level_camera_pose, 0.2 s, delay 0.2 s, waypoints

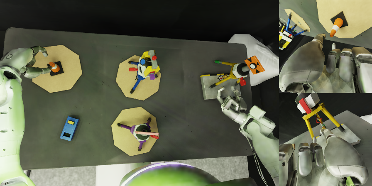R 568 764 164, -11 -9 99, 95 -30 8, 28, tips -51 -72 199, -48 -107 197, -29 -73 101, -9 -77 96, 11 -85 87. L -223 750 236, 44 88 19, -39 0 92, 42, tips -48 71 197, -47 122 197, -23 80 98, -2 81 92, 15 86 84. Camera 857, 19 97 16, 98 -19 0
R642691291489491599595470508028t500500500i500500500m500500500r500500500l500500500 L444688309544588519461500592042t500500500i500500500m500500500r500500500l500500500

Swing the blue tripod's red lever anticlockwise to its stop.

R630683282467480592585452520031t500499500i500501500 L444687309544588519461499592044i500499500
